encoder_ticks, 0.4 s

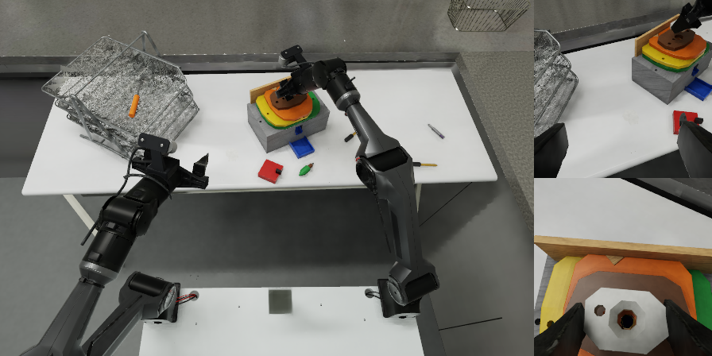R joints 22 133 -134 9 56 -12, 556 -47 183, 53 34 -78, 52 -85 -1, 55. L joints -18 45 -41 0 29 0, 251 207 293, 84 -27 -46, -32 -95 -2, 84. Camera -141 47 895, 49 -2 -87, -3 -100 1
2303,3565,528,2147,2683,1910,55,1844,2555,1580,2044,2382,2051,84

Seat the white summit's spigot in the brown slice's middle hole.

2303,3545,594,2153,2630,1898,45,1844,2555,1580,2044,2382,2051,84
